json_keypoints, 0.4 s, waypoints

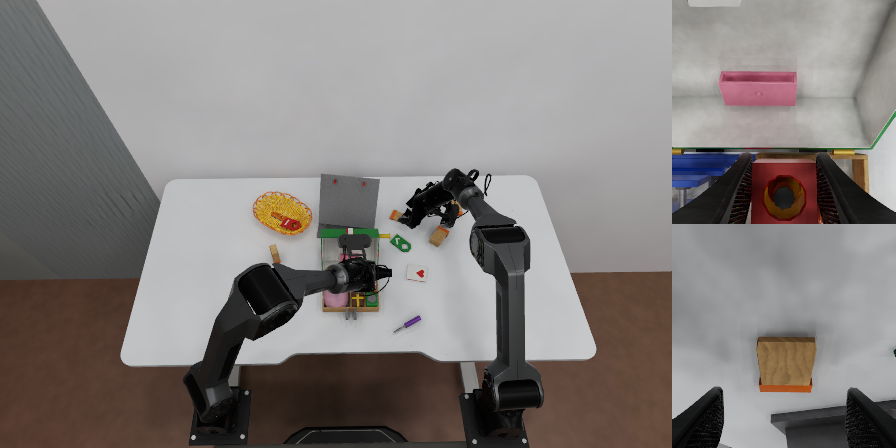R 523 -162 39, 23 45 -87, -89 45 0, 57. L 323 -10 59, 50 1 -87, 2 -100 0, 34. Camera -156 42 1027, 54 0 -84, 1 -100 0
{"right": {"points": [495.7, -215.2, 142.8, 557.2, -179.1, 38.9, 488.4, -144.5, 38.7]}, "left": {"points": [263.3, -11.0, 162.9, 323.9, -37.6, 59.2, 323.0, 16.8, 59.0]}}

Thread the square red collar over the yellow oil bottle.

{"right": {"points": [495.6, -215.0, 142.7, 557.2, -178.9, 38.8, 488.1, -144.1, 38.7]}, "left": {"points": [261.2, -12.2, 162.7, 322.0, -33.1, 59.2, 321.5, 9.0, 59.0]}}
